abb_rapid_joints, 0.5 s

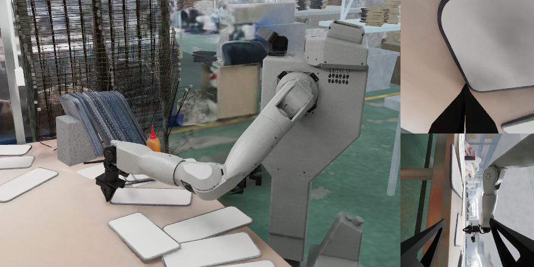R joints -2 -38 64 120 74 11 -5, 235 161 51, 19 98 0, 0 0 100, 88. L joints 39 45 -39 -77 -37 9 80, 684 376 15, 19 1 -98, -97 14 -19, 0. Torso joints -379. Base. Head 25 57. Camera -169 1828 895, 29 -89 -34, -95 -31 0
T_ROB_R: MoveAbsJ [-2.3,-37.9,64.4,119.6,73.7,11.0,-4.7], vmax, fine, tool0;
T_ROB_R: g_MoveTo 87.9;
T_ROB_L: MoveAbsJ [39.3,44.8,-39.3,-77.0,-37.3,8.7,80.4], vmax, fine, tool0;
T_ROB_L: g_MoveTo 0.0;
Set_torso [-379.2];
Set_base [0.0,0.0,0.0];
Set_head [25.1,57.2];

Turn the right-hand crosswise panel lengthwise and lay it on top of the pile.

T_ROB_R: g_MoveTo 89.3;
T_ROB_L: MoveAbsJ [34.1,51.8,-39.2,-86.8,-33.5,13.0,79.2], vmax, fine, tool0;
